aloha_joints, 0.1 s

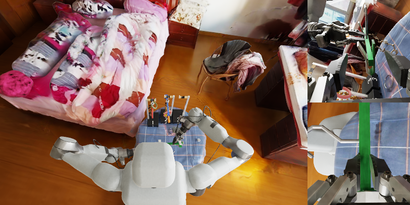R joints 4 30 -46 100 28 -40 -87, 307 -140 213, -42 44 -79, 90 7 -44, 16. L joints -25 -26 122 -118 29 -17 -45, 258 23 236, 26 -96 -9, -43 -3 -90, 53. Camera -100 -13 1442, 53 2 -84, 2 -100 -1
[-0.436, -0.458, 2.134, -2.061, 0.500, -0.297, -0.786, 0.53, 0.061, 0.532, -0.803, 1.746, 0.482, -0.691, -1.510, 0.16]

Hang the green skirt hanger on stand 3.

[-0.436, -0.458, 2.134, -2.061, 0.500, -0.297, -0.786, 0.53, 0.061, 0.532, -0.803, 1.746, 0.482, -0.691, -1.510, 0.00]
